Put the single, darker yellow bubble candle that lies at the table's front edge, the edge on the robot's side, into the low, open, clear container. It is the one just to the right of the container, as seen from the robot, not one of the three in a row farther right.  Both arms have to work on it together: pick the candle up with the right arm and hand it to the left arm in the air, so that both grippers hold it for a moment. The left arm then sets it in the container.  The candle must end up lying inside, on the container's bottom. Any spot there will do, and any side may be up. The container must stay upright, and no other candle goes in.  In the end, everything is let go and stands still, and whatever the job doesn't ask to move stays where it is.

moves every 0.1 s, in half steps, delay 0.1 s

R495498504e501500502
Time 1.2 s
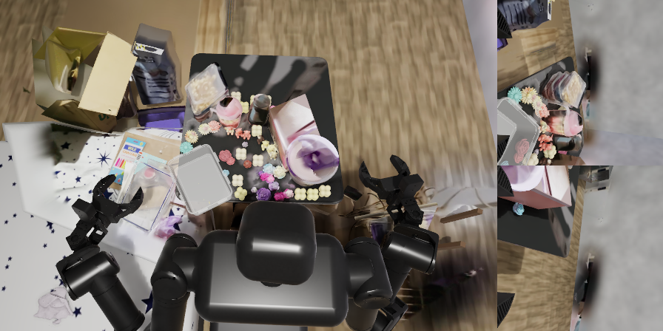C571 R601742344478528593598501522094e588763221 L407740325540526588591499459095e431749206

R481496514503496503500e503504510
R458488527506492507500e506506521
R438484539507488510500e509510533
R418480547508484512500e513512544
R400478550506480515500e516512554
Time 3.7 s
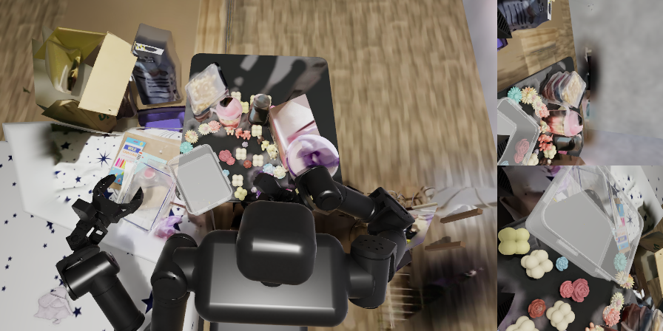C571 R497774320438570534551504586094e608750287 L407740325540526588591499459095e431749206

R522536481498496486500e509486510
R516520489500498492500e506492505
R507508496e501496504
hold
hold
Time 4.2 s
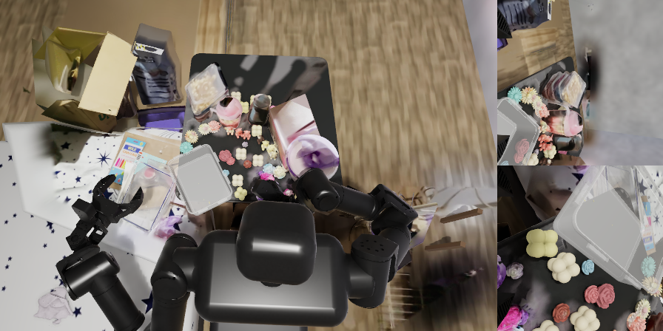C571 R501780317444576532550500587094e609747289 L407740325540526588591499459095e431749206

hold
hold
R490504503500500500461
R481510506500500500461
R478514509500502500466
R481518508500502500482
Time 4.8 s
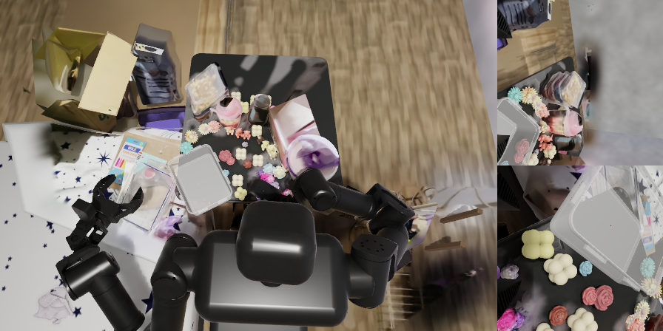C571 R499782317444576532550500587066e607748289 L407740325540526588591499459095e431749206

R481524508
R481526506e488502508
R483524505e490500509
R491514505
R492510502
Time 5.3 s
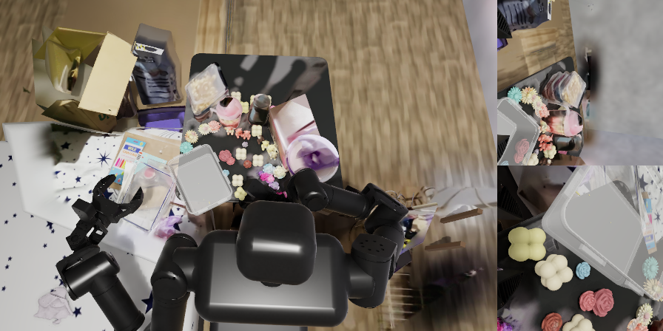C571 R495787320444576533550500586056e604749290 L407740325540526588591499459095e431749206

R491510505
R491512505
R492510502
R492510502
R492510502
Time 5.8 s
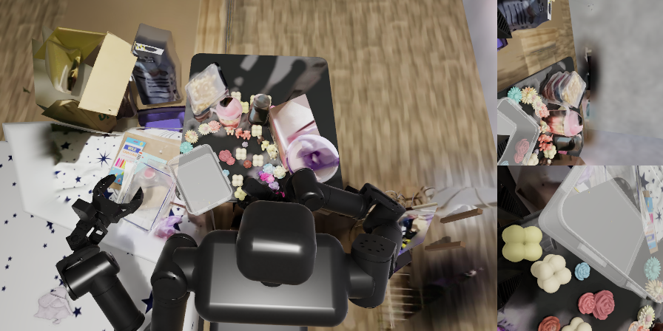C571 R493789321444576533550499586056e603750291 L407740325540526588591499459095e431749206

R492510502
R494508500
R498504499498500499473
R497502497498500499473
R498500501500500500480
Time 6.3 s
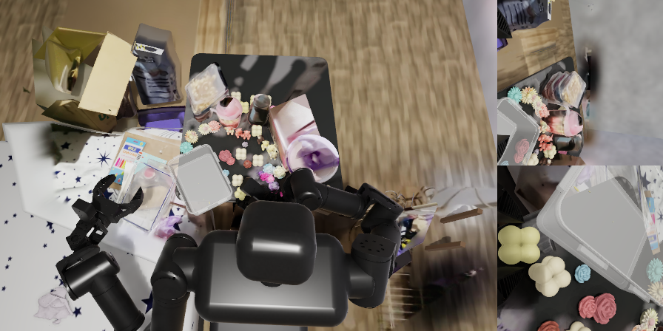C571 R492791321445577532550500586046e602750291 L407740325540526588591499459095e431749206

R501500502500500500485
R500500500500500500485
R500500500500500500485
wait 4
R514476492
R527454486
R532424489517498508490
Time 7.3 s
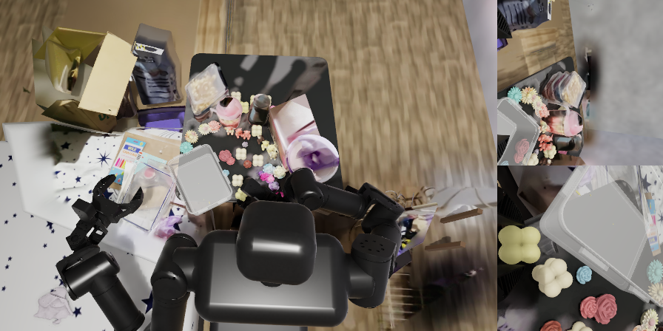C571 R494788319445577531550501587044e603750291 L407740325540526588591499459095e431749206

R533406486531494514490
R504400493534492517490
R474400512534492517490
R448410528534490515490
R434418538534490515490
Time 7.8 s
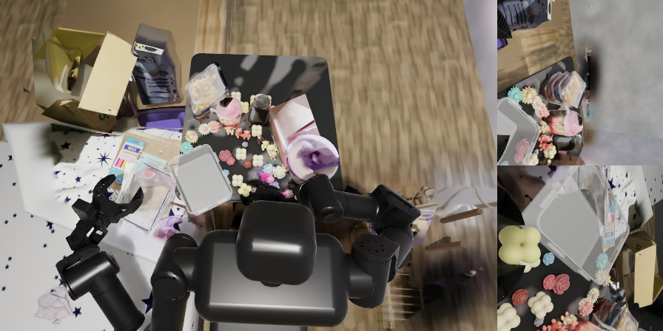C571 R495765321434559547547483587044e610745290 L407740325540526588591499459095e431749206

R428428538532492516490
R426434538532492516490
R423438537534490515490
R424440539533490513490
R423442537531492514490
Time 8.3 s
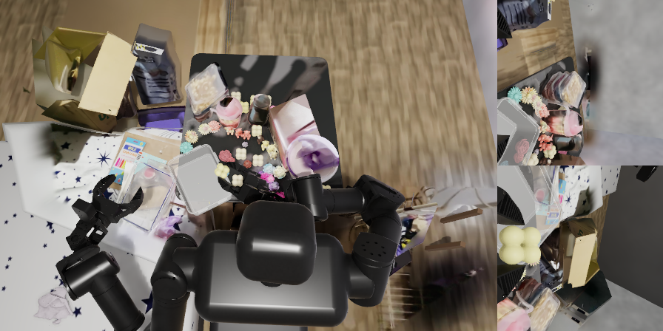C571 R476745332424531556544462581044e600744299 L407740325540526588591499459095e431749206

R424442541531492514490
R431450535528492511490
R438454537528494511490
R464476519514496506490
R491500505
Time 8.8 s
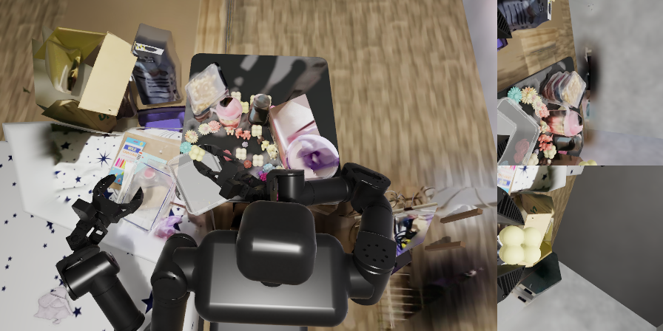C571 R458731341418507556545447572044e591739308 L407740325540526588591499459095e431749206

hold
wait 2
L504498505501502498500e495502504
L517490522501506489500e480504516
L534482544502512479500e460508535
L551474560502518472500e444510550
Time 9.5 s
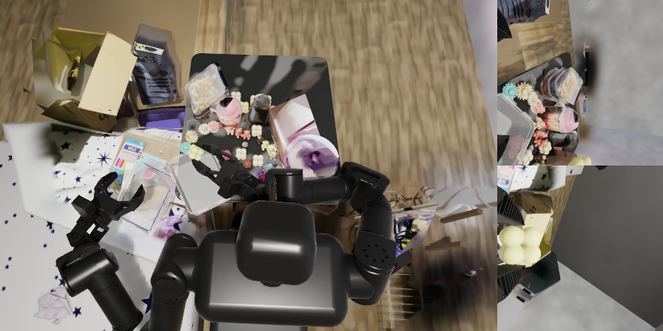C571 R458731341418507556545447572044e591739309 L410739328544523587590494456095e428749209

L568472568497524468500e432508566
L584470567491532467500e421502579
L596470558485536469500e417492587
L604472543478538475500e420482590
L605478524474540483500e424472591
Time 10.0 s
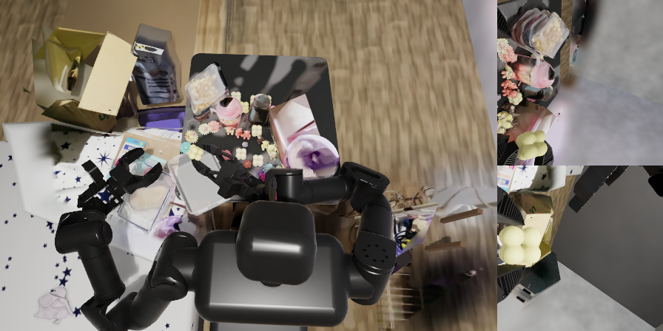C571 R458731341418507556545447572044e591739309 L431732343570513570569465437095e409749226

L597484505472540489500e431462587
L583492491470536496500e439456578
L567494480471532502500e449454569
L551496475476526505500e462458555
L533498478483520507500e474466539
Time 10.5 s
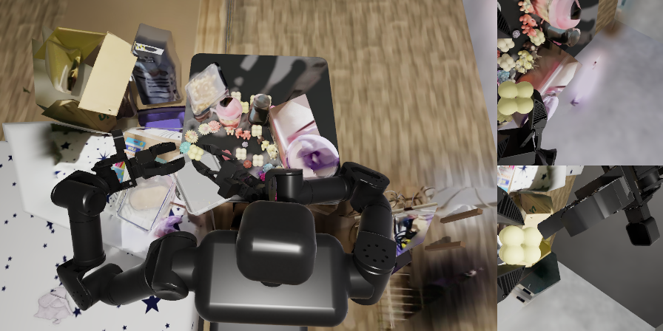C571 R458731341418507556545447572044e591739309 L453729342589523538544443431095e394739246

L517500487491512505500e484478523
L505500496e495492510
hold
hold
hold
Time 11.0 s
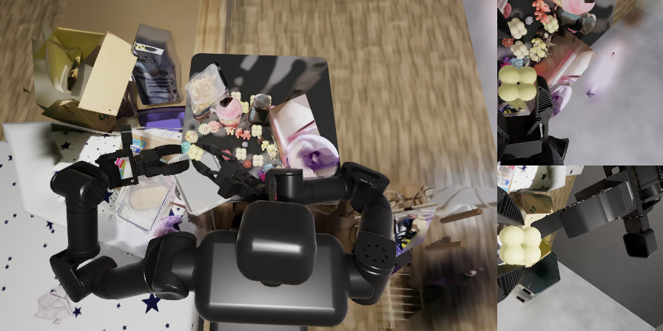C571 R458731341418507556545447572044e591739309 L457729339591527530541440431095e391735250

hold
L502502501498500501463
L505502503498500501463
L507502504500500500468
L508502506502500499485e488474487
L507500504e485470486
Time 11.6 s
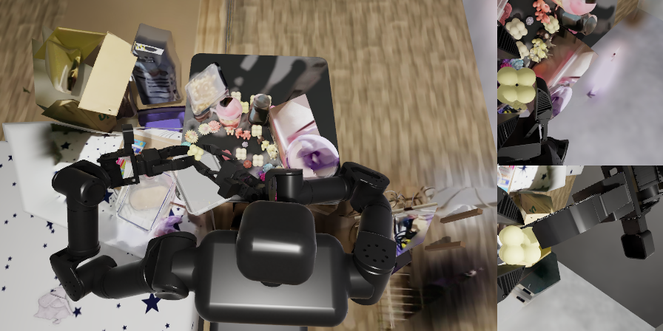C571 R458731341418507556545447572044e591739309 L458729340591527531541440431060e390734251

L508506498
L509504502
L509504504
L507502504
L504500501500500500470
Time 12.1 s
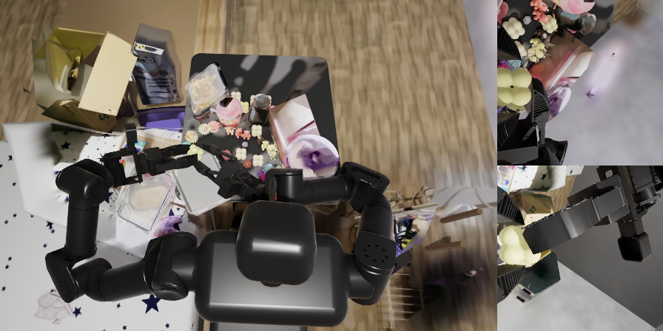C571 R458731341418507556545447572044e591739309 L459730341591527530541440431058e388731249

L502498499500500500469e495490497
L502498499500500500478e495490497
L500500500500500500485
L500500500500500500485
L502500499500500500485
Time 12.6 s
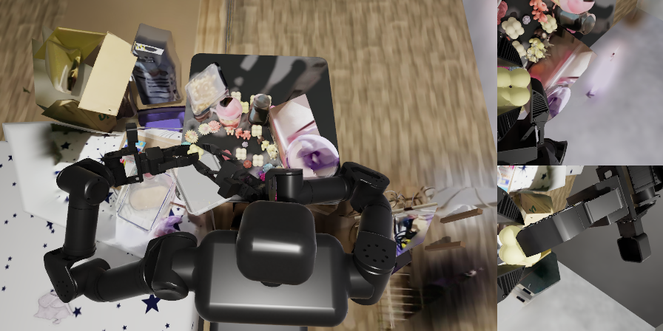C571 R458731342418507556545447572044e591739309 L460730341591527530541440431044e388730249

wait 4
R500500500500500500529
R500500500500500500529
R500500500500500500524
R500500500500500500510
hold
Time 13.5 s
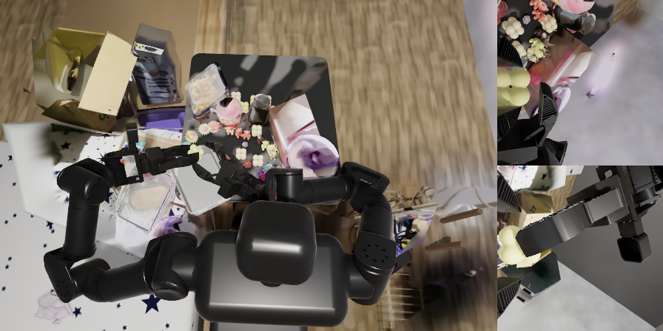C571 R458731342418507556545447572071e591738308 L460730341591527530541440431044e388730249

hold
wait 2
R523488487
R546474472
R534478482
R542466481
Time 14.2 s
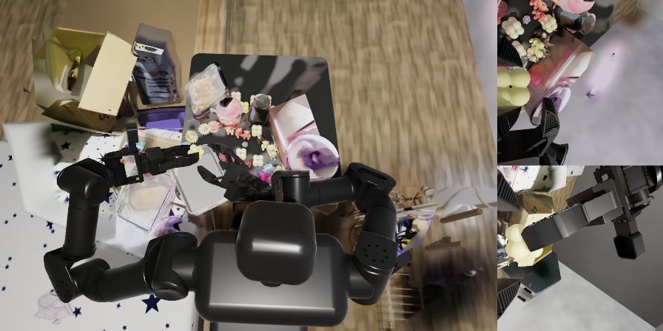C571 R463728338417507556544447572072e596737307 L460730341591527530541440431044e388730249

R569454478
R580430481
R578426488
R545450497
R515480502
